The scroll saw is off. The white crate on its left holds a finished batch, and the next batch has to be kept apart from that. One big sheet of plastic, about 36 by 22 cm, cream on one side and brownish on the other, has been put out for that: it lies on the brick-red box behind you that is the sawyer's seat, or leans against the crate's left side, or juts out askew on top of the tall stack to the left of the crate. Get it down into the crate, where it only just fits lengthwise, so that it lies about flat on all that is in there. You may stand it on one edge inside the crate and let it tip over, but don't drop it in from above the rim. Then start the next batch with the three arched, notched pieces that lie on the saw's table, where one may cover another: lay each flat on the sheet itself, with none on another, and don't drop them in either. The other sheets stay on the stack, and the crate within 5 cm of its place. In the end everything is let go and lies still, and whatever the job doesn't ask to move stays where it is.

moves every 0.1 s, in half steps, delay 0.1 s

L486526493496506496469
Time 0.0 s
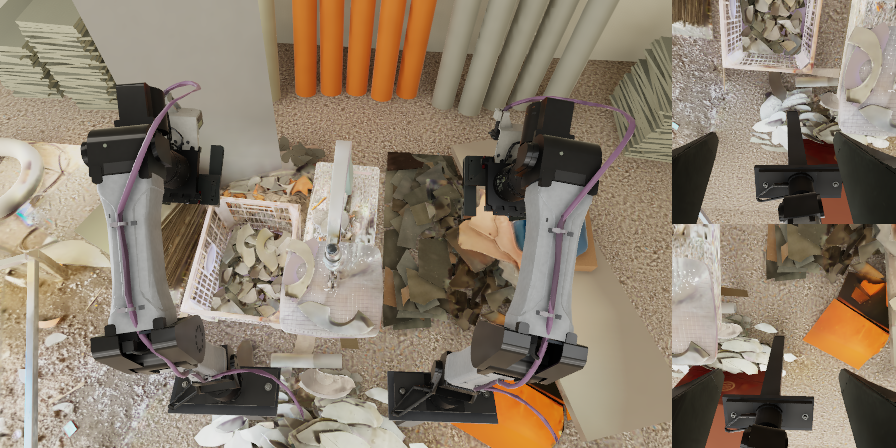C560 R571659351499590543600502497087 L435656357501588548600501495087

L473552486490510493469
L477542489494512494482
L481536487500516492500
L479542487505518488500
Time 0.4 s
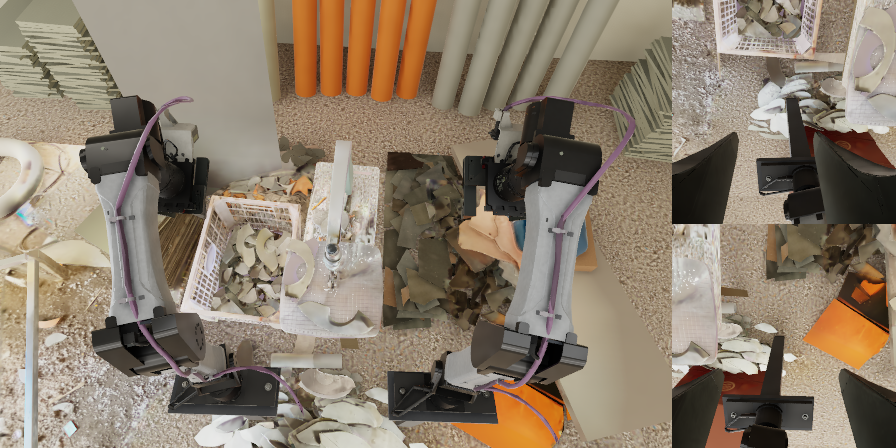C560 R571659351499590543600502497087 L431665355504591541600498494056

L473556478501520486500
L485536485505520488500
L489536489509520488500
L485542489513520487500
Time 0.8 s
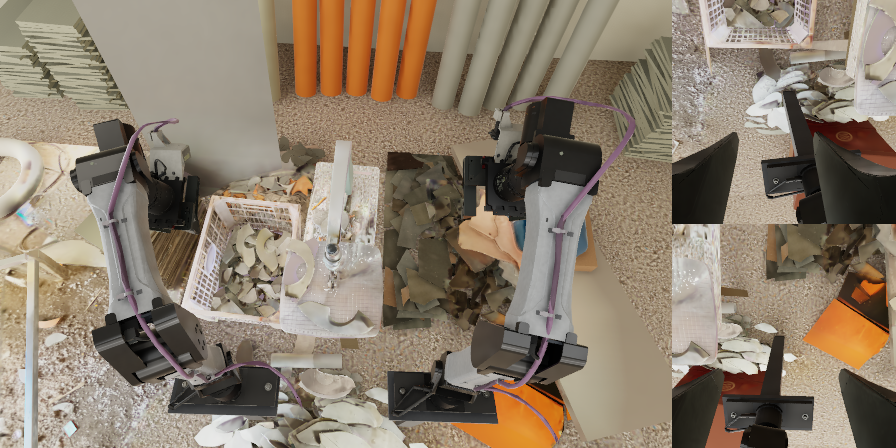C560 R571659351499590543600502497087 L426675352512592537599491489056

L479556483509518485500
L489536489511516489500
L488538491515516489500
L485546491517516487500
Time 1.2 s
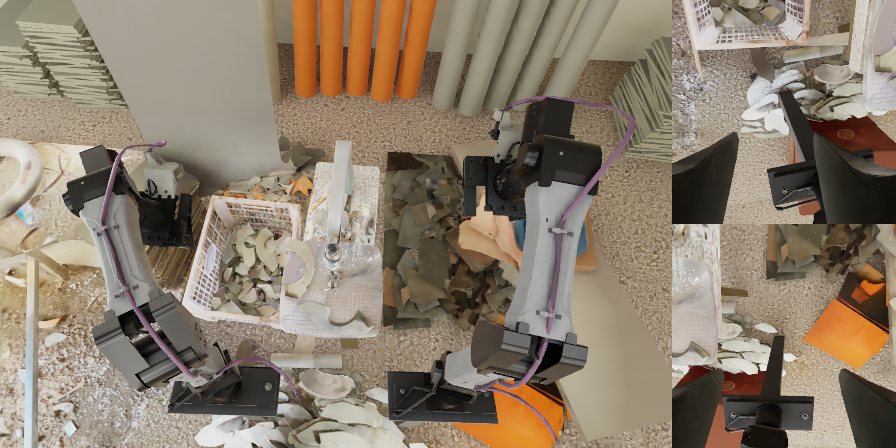C560 R571659351499590543600502497087 L422685349521591536598484484056

L479560483515516485500
L488538491515514489500
L490540495517514489500
L484552495519512489500
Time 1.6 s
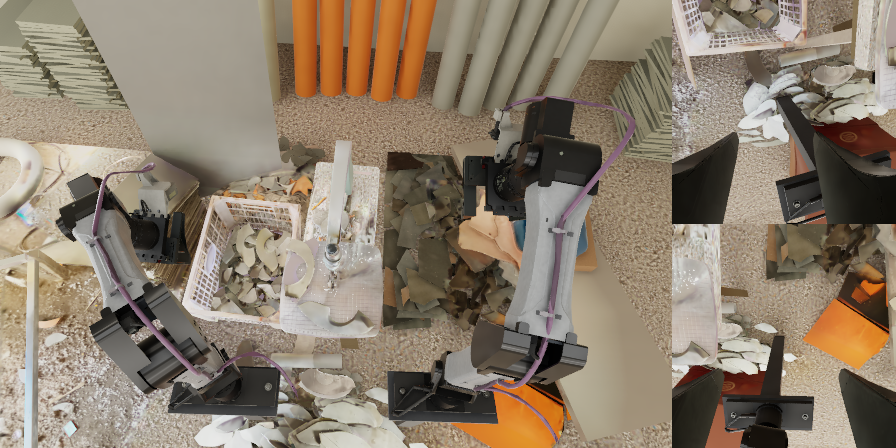C560 R571659351499590543600502497087 L417695346528588539596479480056

L481568487517510487500
L488548493515510489500
L488548495517510491500
L482554497518510493500
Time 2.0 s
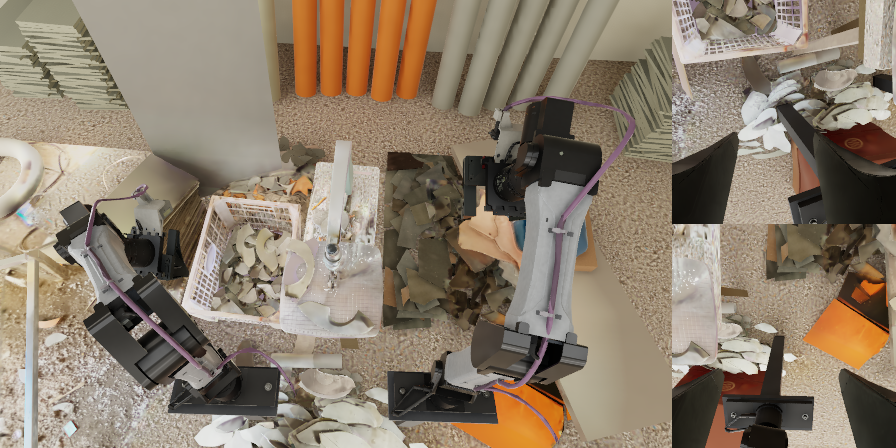C560 R571659351499590543600502497087 L414705343532585542594475478056

L479570489519508491500
L488550493515508491500
L488548495514506493500
L482554497518506497500
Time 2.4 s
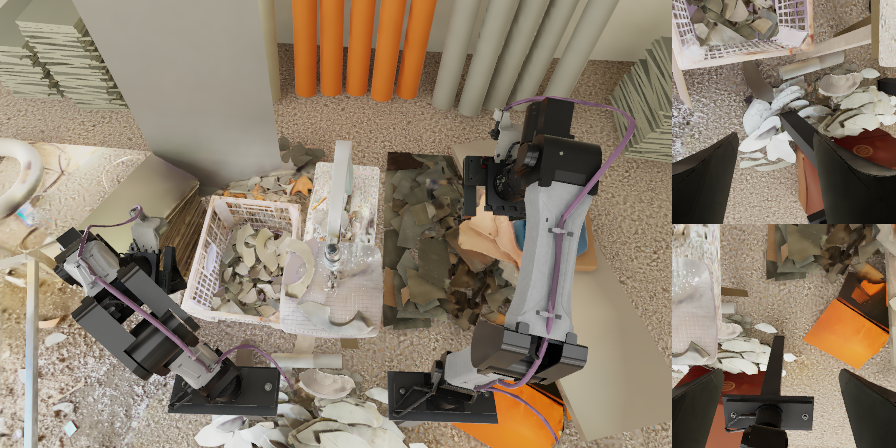C560 R571659351499590543600502497087 L410715340536581546593473475056

L479570491516504495500
L488550493512504495500
L486548495512506497500
L480554495514504499500
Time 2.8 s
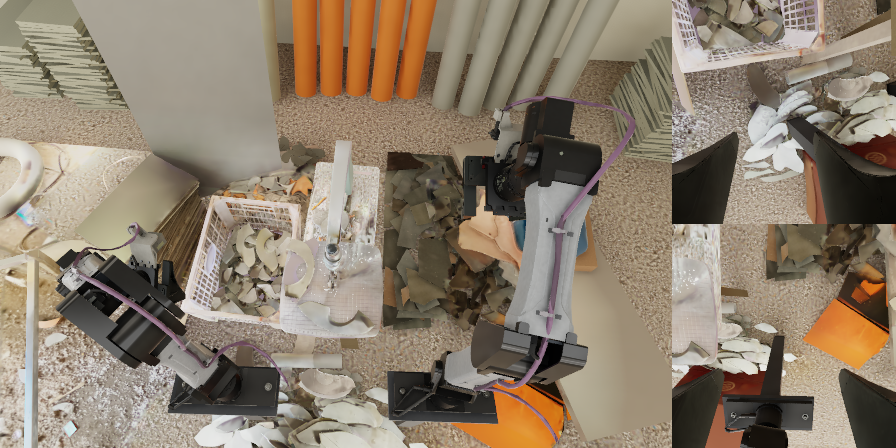C560 R571659351499590543600502497087 L407726338537579549593473474056

L479572489514502499500
L490552491510504497500
L488550491512504499500
L481556491516502501500
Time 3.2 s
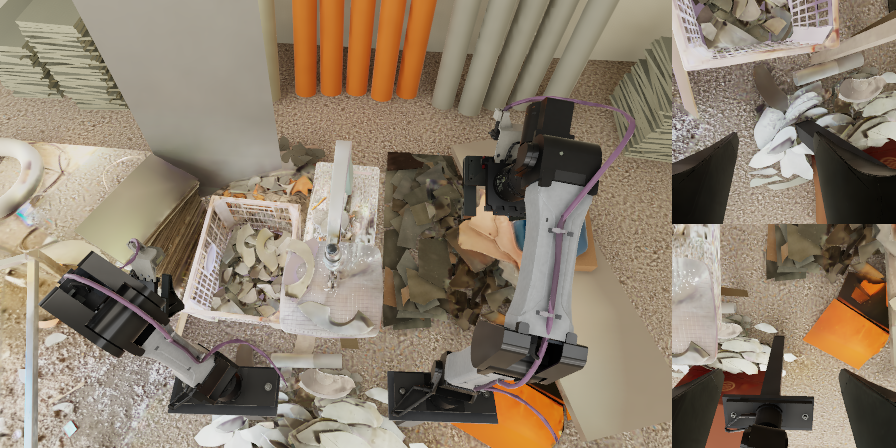C560 R571659351499590543600502497087 L403736335537578551593474473056

L479570485516500499500
L491550489514502499500
L490548491516502501500
L483554491520502503500
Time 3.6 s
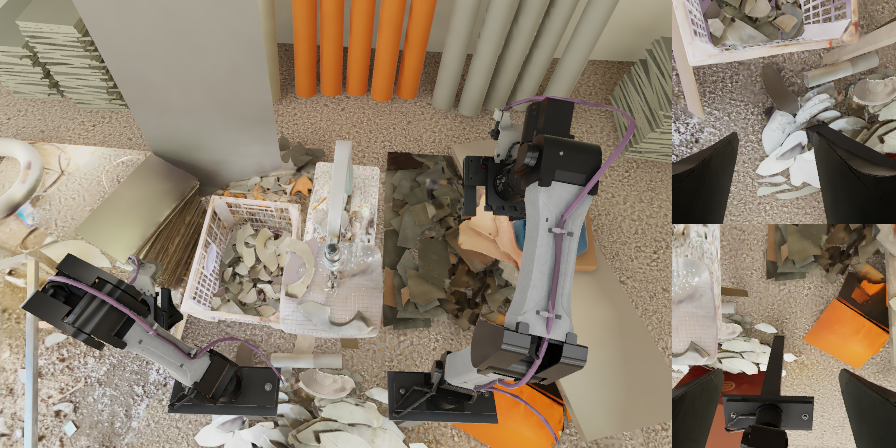C560 R571659351499590543600502497087 L399748332536576555593477472056

L481570483520500501500
L491550489516502501500
L488546491518500505500
L480552493522500507500
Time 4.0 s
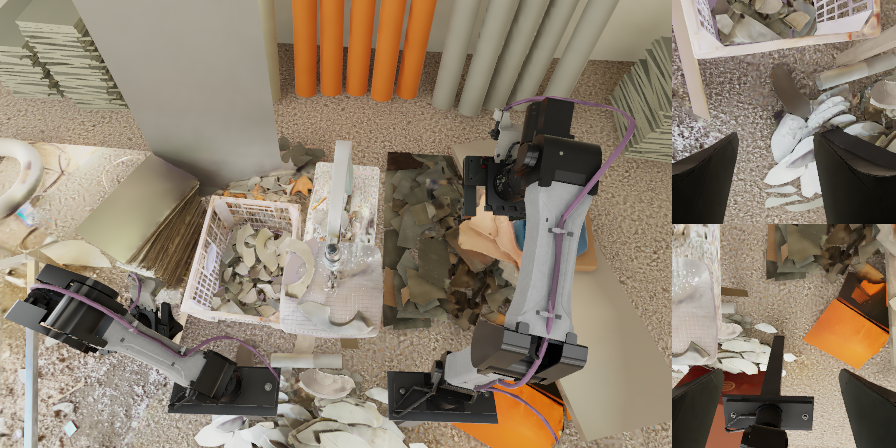C560 R571659351499590543600502497087 L396758328534573559594479472056

L481568485524498505500
L488548491520500503500
L476544497521498511500
L460550498525498518500
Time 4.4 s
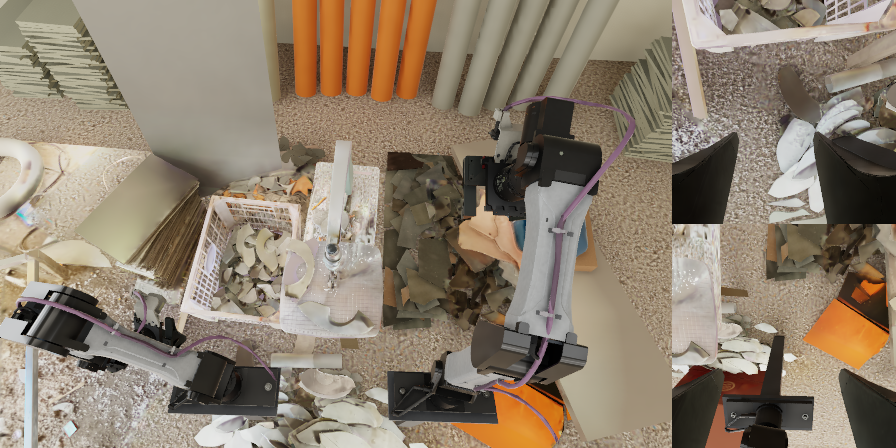C560 R571659351499590543600502497087 L395769325531570565595483473056

L461566490525494516500
L472546494521498511500
L470544496521498515500
L462552498525496520500
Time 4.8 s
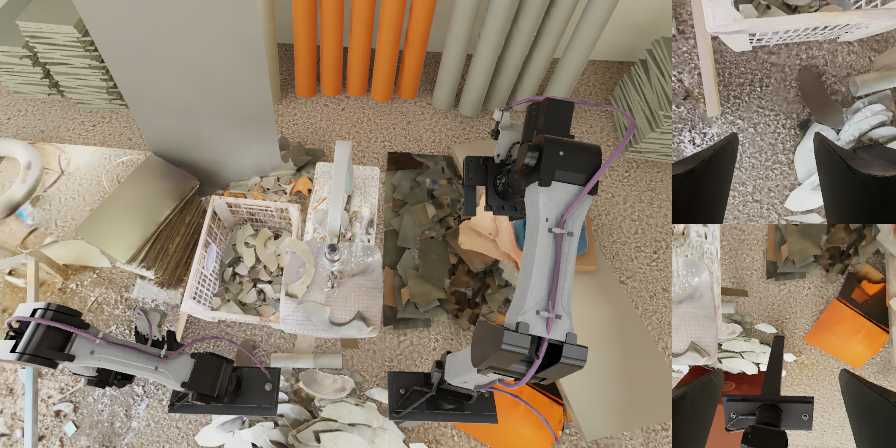C560 R571659351499590543600502497087 L391780321525566571596490475056

L462568492525494520500
L476546497521496513500
L474546500521496517500
L464552500521494523500
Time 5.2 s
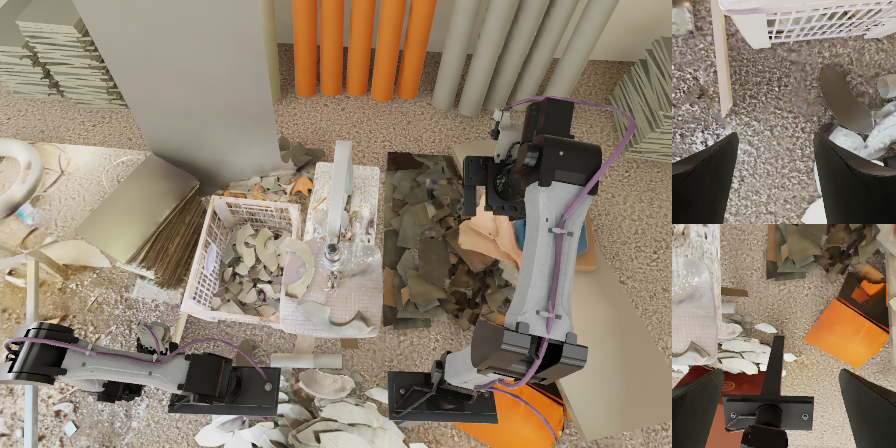C560 R571659351499590543600502497087 L388790319519563575597498477056

L464568496523492523500
L482546499519494515500
L476546503519496517500
L468548506519496521500
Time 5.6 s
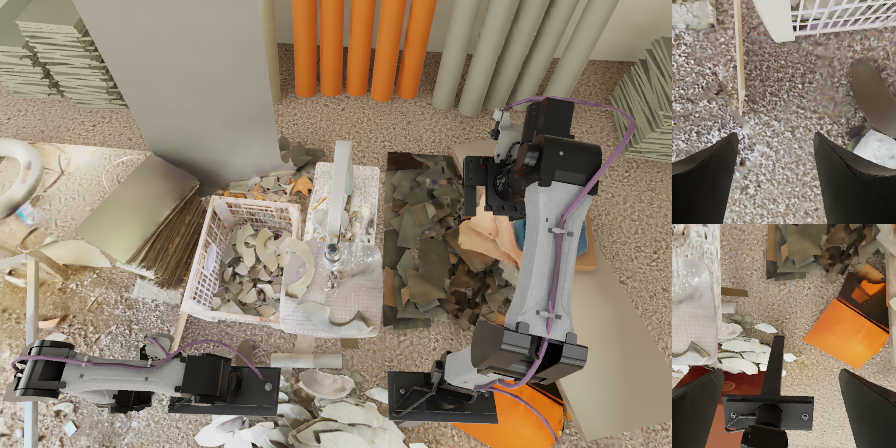C560 R571659351499590543600502497087 L385801317510559580598509481056

L466554504519494521500
L480546503517494517500
L486524505515496511500
L484518507513496511500
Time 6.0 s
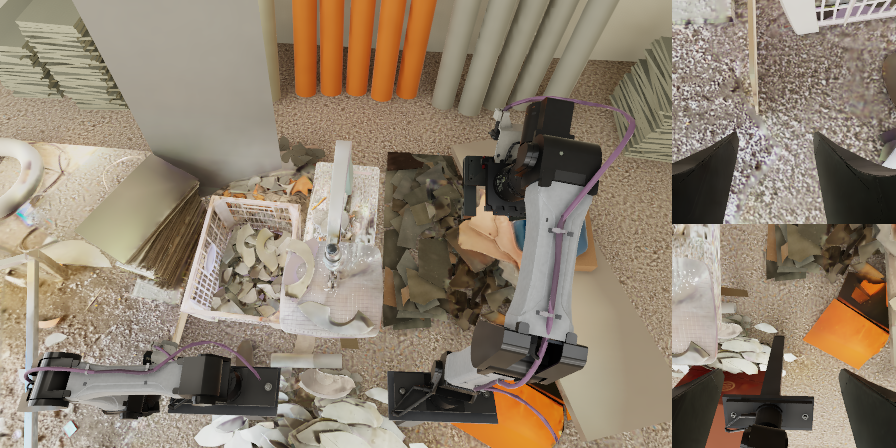C560 R571659351499590543600502497087 L381810317502556583597519484056

L477514509513498513500
L481518509513498511500
L487514509514498507500
L488510507512498507500
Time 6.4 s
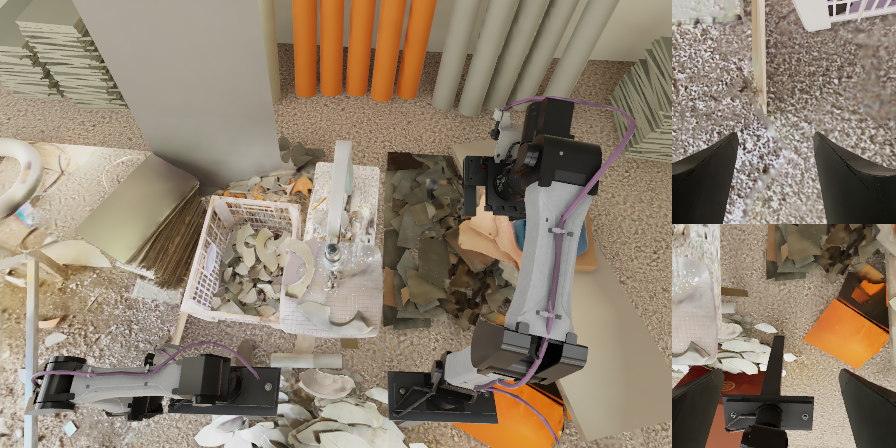C560 R571659351499590543600502497087 L379814317499554584596525486056

L486508507512496509500
L484508507512496509500
L490510507512496505500
L494506506510498501500
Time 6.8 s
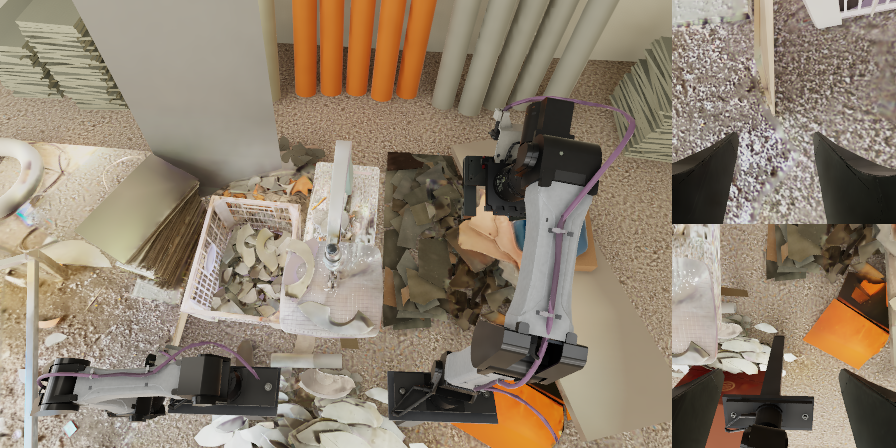C560 R571659351499590543600502497087 L377817318496552585595530486056

L494500506510498501500
L494496504508498500500
L498496504508498500500
L500496504508498500500
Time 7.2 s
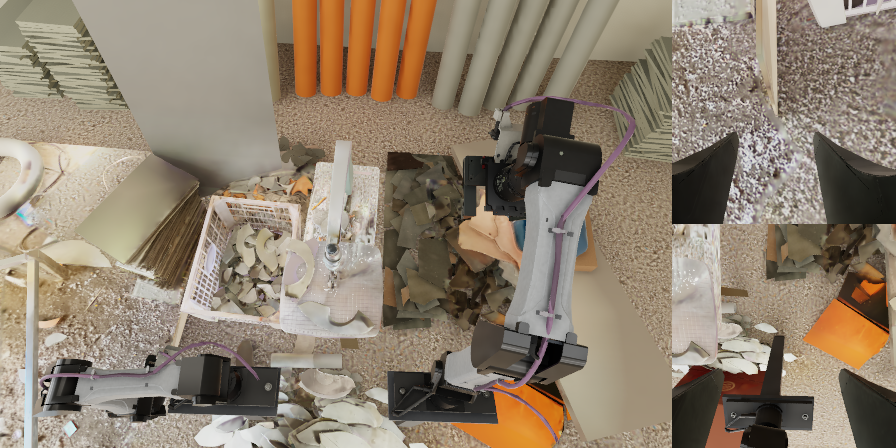C560 R571659351499590543600502497087 L376818318495551586594531487056

L500496504508498498500
L500496504506498498500
L498496504
hold
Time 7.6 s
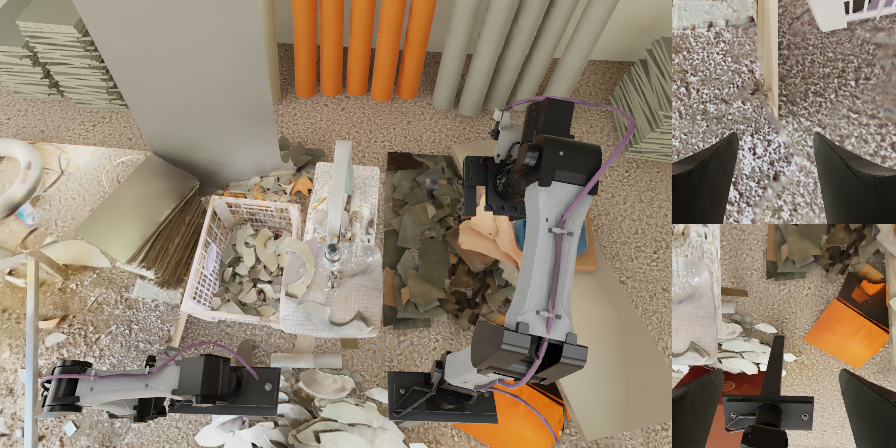C560 R571659351499590543600502497087 L376818318495549587594531488056

hold
hold
hold
L499502514
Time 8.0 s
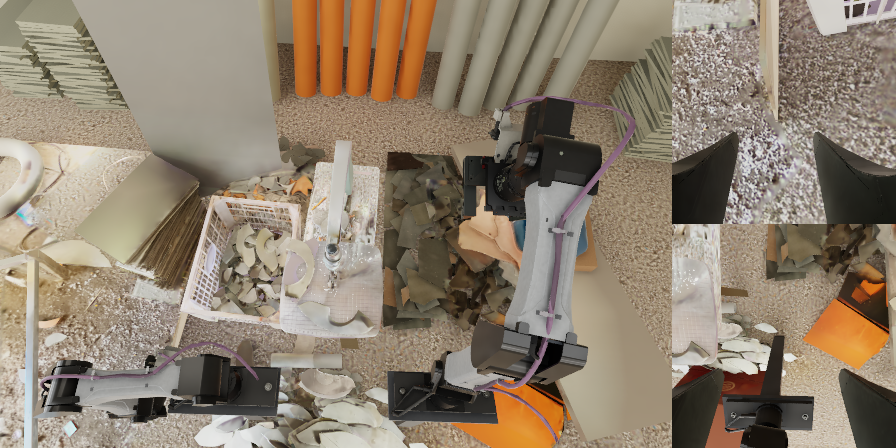C560 R571659351499590543600502497087 L376817318495548587595530489056

L498504528
L506506540500500494500
L515508547501502486500
L517516549499500484500
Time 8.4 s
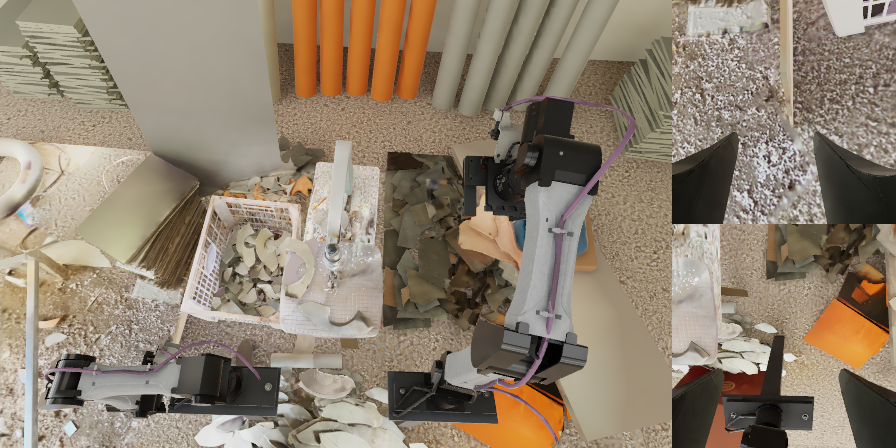C560 R571659351499590543600502497087 L373818322493548588593535489056

L511522549499498488500
L509528545497498488500
L508528537495496488500
L502524530495496490500
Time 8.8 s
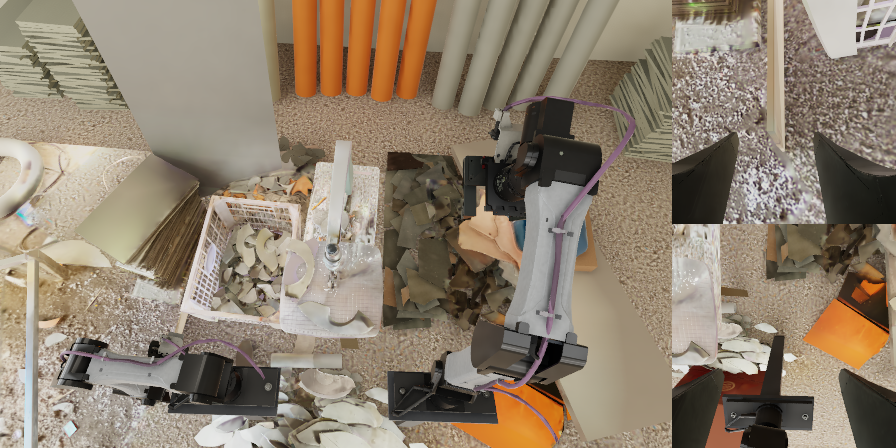C560 R571659351499590543600502497087 L375820330496547588594532488056

L499518520494496494500
L499514516496496496500
L499512514
L501514516
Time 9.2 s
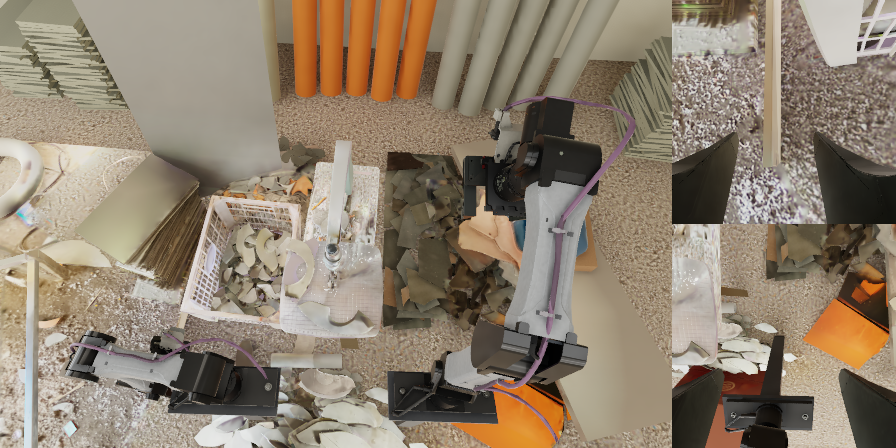C560 R571659351499590543600502497087 L375822334496547588595530489056

L501514516
L499512518
L497512516
L497510512496498500460
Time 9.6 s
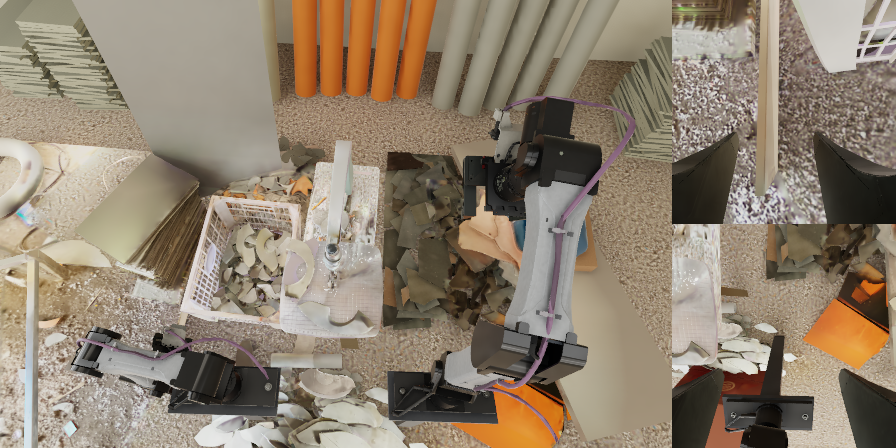C560 R571659351499590543600502497087 L376824337496546588595529489056

L498508506496498500460
L498506502496498500461
L496504502496500502483
L500504502496500500494
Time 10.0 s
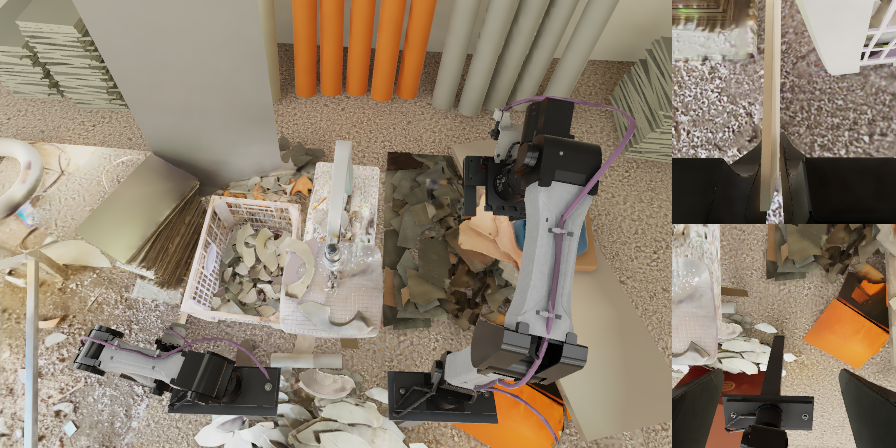C560 R571659351499590543600502497087 L375824337495546588595530490005

L504504500
L504504500
L504504500
L504504500
L502504500
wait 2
L496500500496500494497
L488496501495500488497
L484480503489498483497
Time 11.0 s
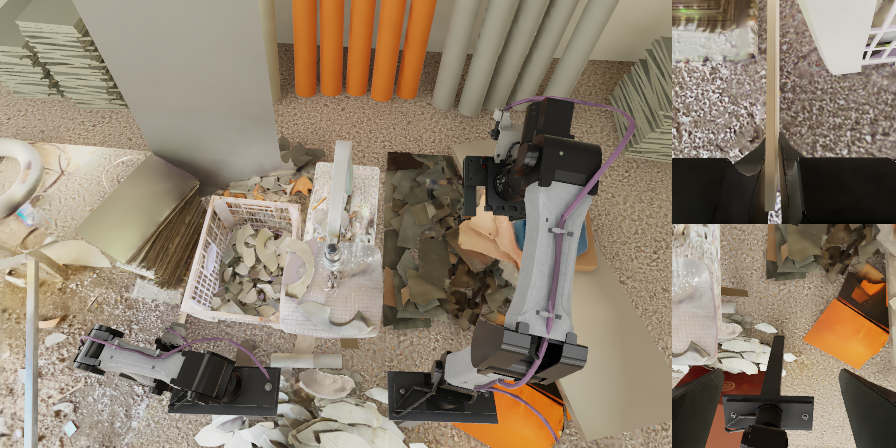C560 R571659351499590543600502497087 L375824338496547588595529489004

L484466505485496483497
L482448505479494487497
L472430506476492493497
L461416510476492501497
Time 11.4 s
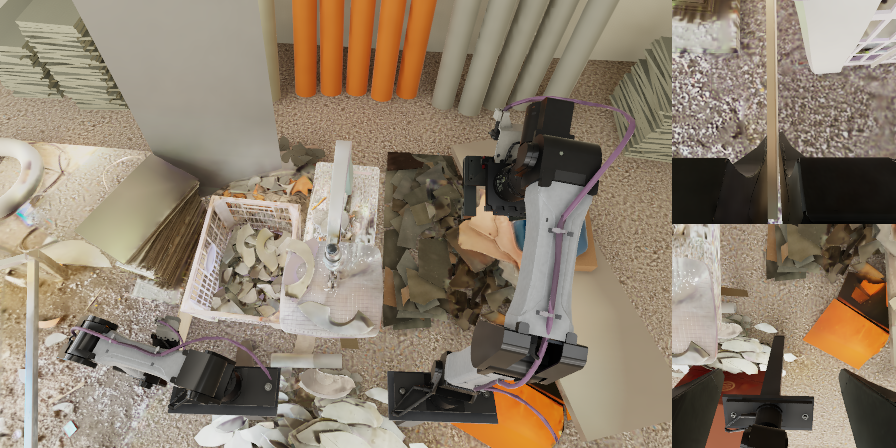C560 R571659351499590543600502497087 L377821338503555583598515487004

L455412509474492504497
L455410511474492506497
L455408513473492510497
L459408516473492512497
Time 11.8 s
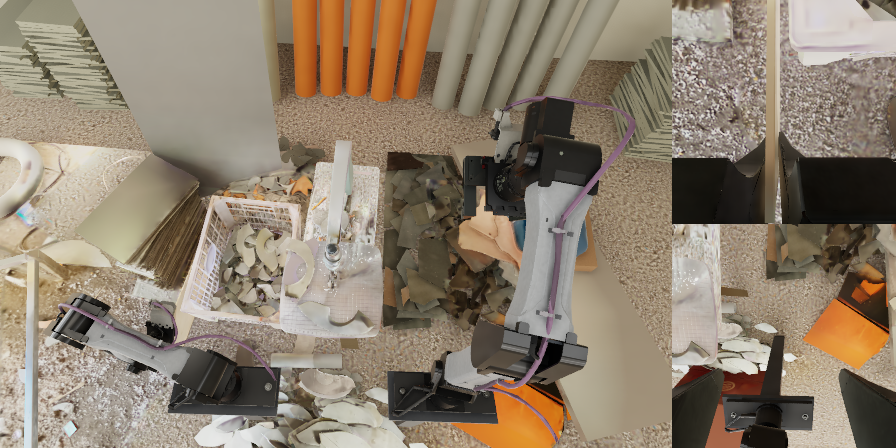C560 R571659351499590543600502497087 L378810339505568573599508486004

L459408518471492512497
L461410520471490512497
L461412522471490514497
L463416524471490516497
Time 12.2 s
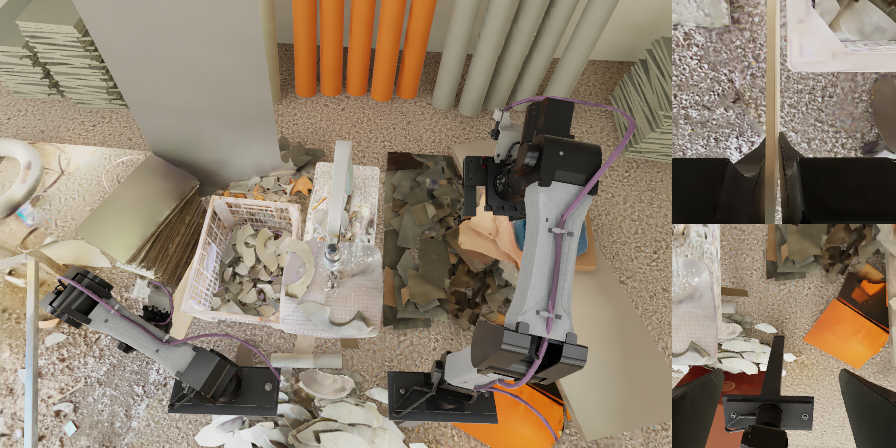C560 R571659351499590543600502497087 L378798341505580559599505485004

L465418524471488518497
L464422526471488518497
L466424526471488518497
L464428532473488518497
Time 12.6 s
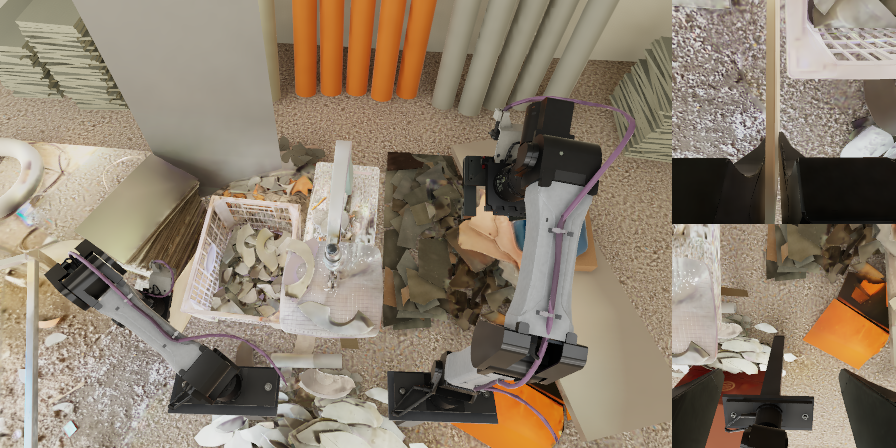C560 R571659351499590543600502497087 L380789345503590544599504485004

L462430536473490520497
L461434542473492520497
L463438544473492520497
L465438552475492521497
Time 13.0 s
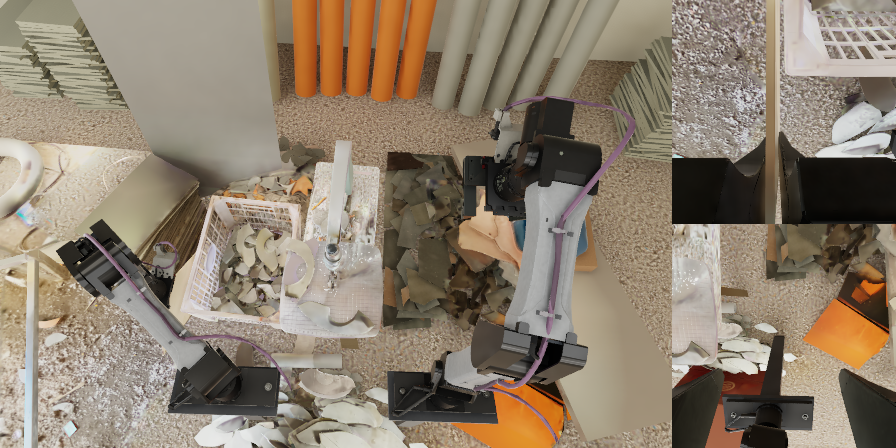C560 R571659351499590543600502497087 L381782350501596527599503486004

L467438558477490519497
L468428564477490519497
L468422574481492519497
L469412586487492519497
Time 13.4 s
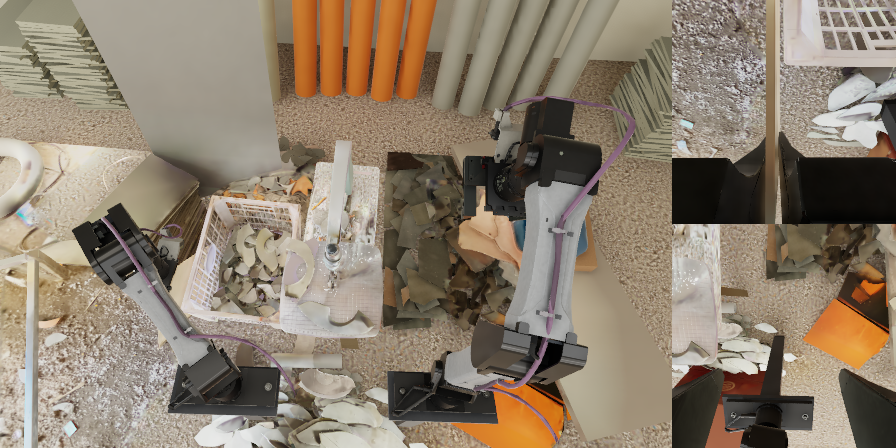C560 R571659351499590543600502497087 L382774355498600505599503486004

L471404590491492517497
L469386578495492516497
L466372564499492516497
L465360550503492514497
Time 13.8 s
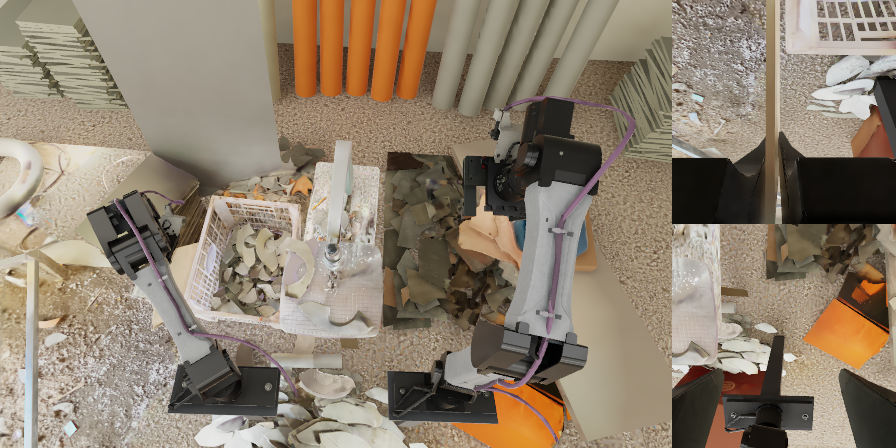C560 R571659351499590543600502497087 L383761365496600493599503485004

L463348544509494515497
L465332546517496517497
L465360548521498517497
L467346552525498518497
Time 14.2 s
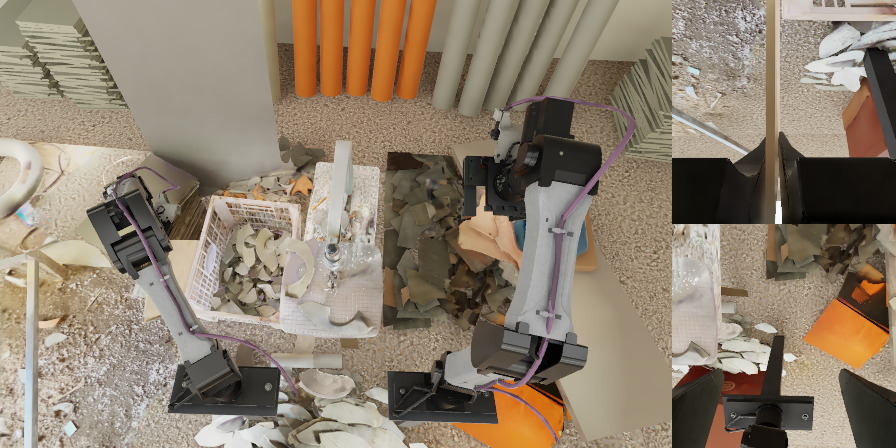C560 R571659351499590543600502497087 L383746365497599484599501487004

L469350546523498517497
L474346537521498515497
L472376536523498515497
L470404534525498518497
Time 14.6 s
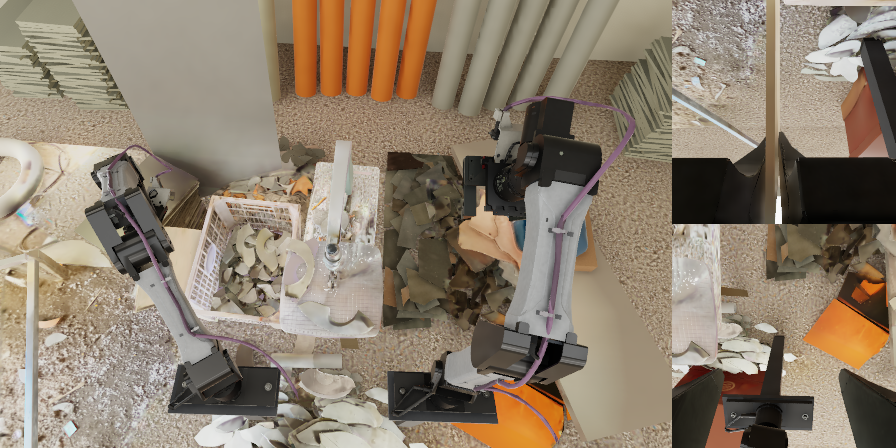C560 R571659351499590543600502497087 L383733368496599485599502487004

L472426528523498515497
L475434523519498513497
L477436521519498513497
L475436523519498513497
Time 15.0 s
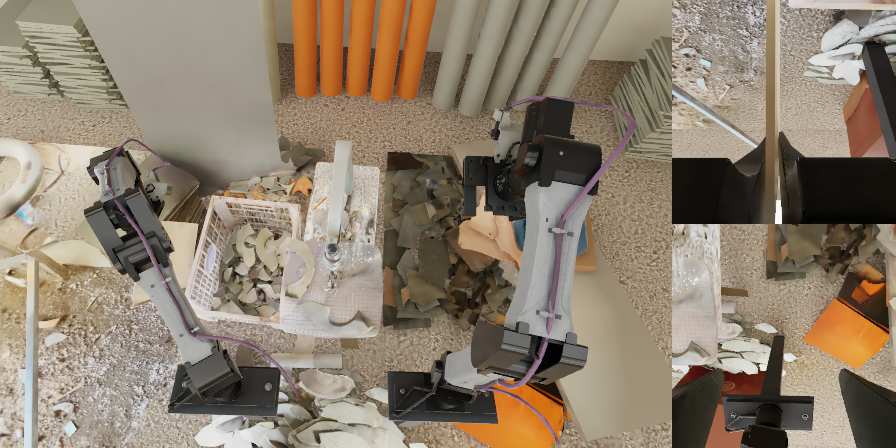C560 R571659351499590543600502497087 L382730369495599487599503487004

L477438521517498513497
L481450515513498511497
L488470507508498506497
L494494500
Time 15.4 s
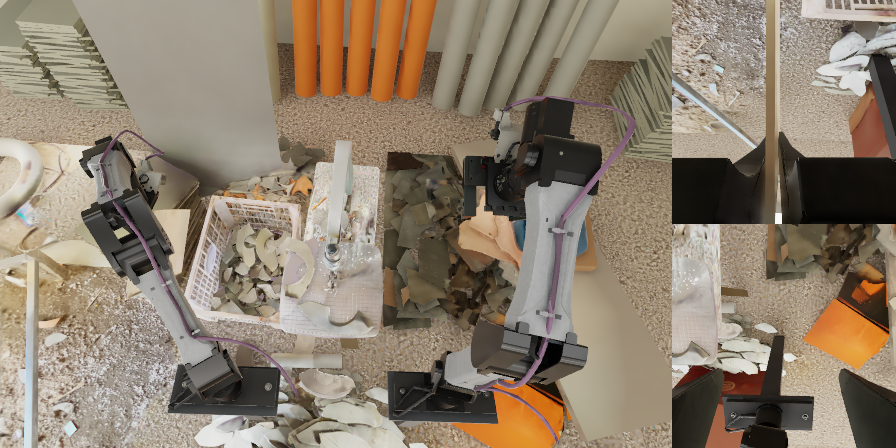C560 R571659351499590543600502497087 L380722372490599494599509488004

L498508498
L500510496
L500510496
L500510496
L500510496
L500510496
L500508496
L500508496
L500508496
L500508498
L502508498
L502508498
L500508498
L502508498
L502508498
L502506498
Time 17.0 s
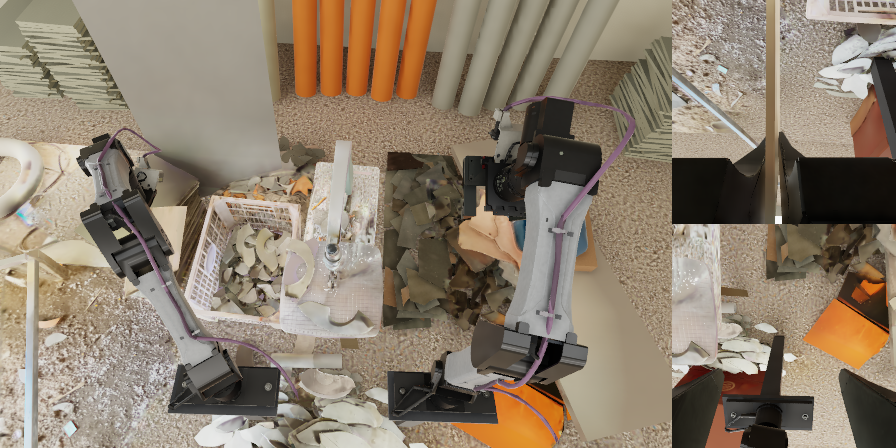C560 R571659351499590543600502497087 L380721372489599495599510488004

L500504498
L500504500
L500502500
hold
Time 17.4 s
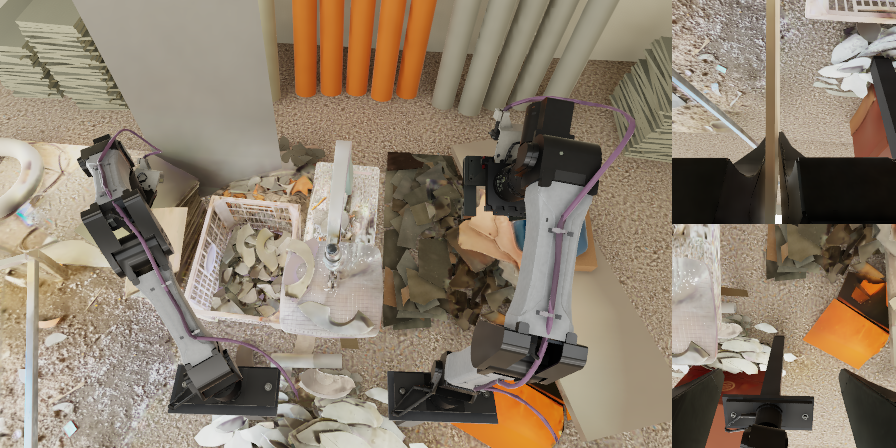C560 R571659351499590543600502497087 L380722372490599494599510488004

hold
hold
L506470492502490498497
L513440485504480496497
L523410479508466492497
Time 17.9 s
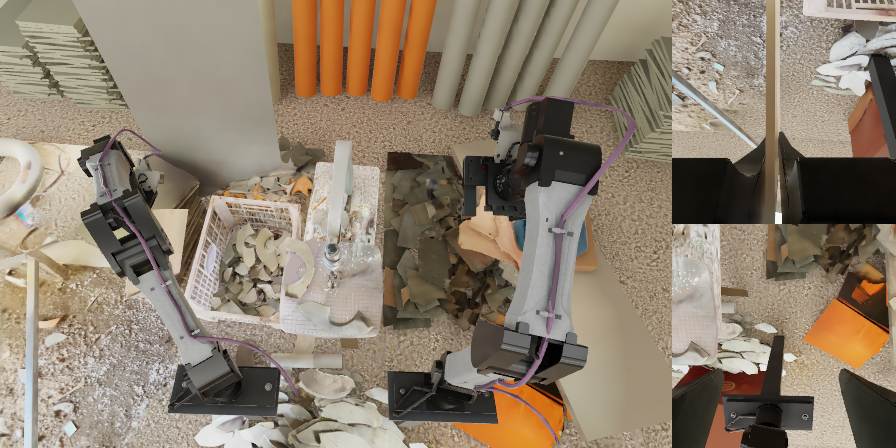C560 R571659351499590543600502497087 L381721369493599490599507491004

L529386486517456491497
L538388496523450489497
L550396503525450485497
L557426513525452479497
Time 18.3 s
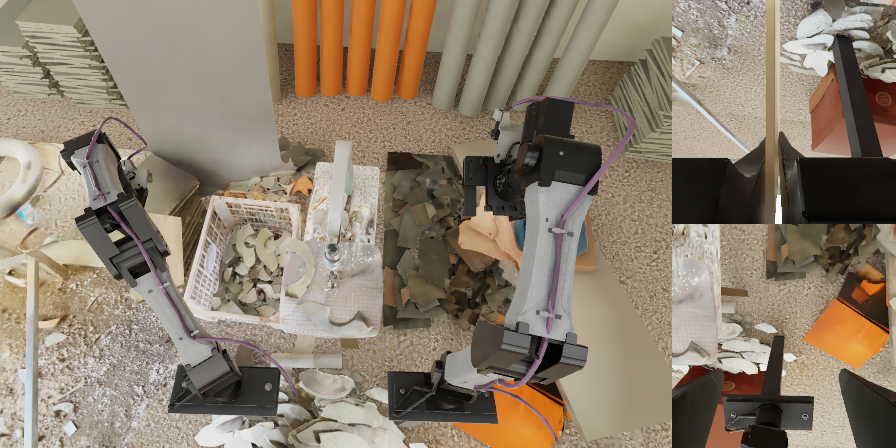C560 R571659351499590543600502497087 L386710364502599488599500514004

L565454520524454471497
L569476526524454467497
L570486528522454465497
L575496526518454461497
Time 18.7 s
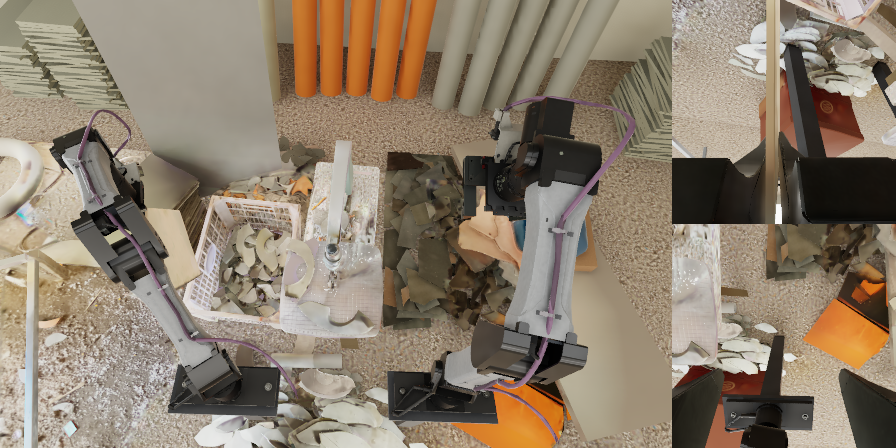C560 R571659351499590543600502497087 L392708365514599494594488533004

L574498530518454461497
L574498534518454459497
L574496534518454459497
L570490536519454457497
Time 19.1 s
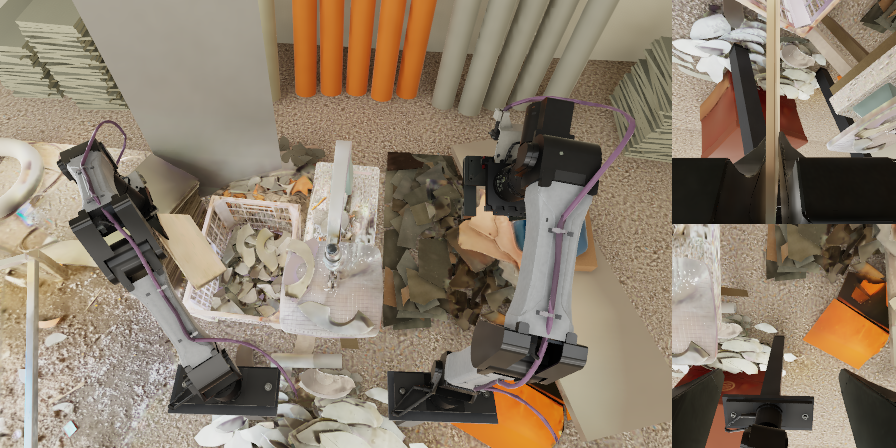C560 R571659351499590543600502497087 L402716368532595501579472555004

L568484536519454457497
L562478538519452457497
L558472537519454457497
L548462533518466465497
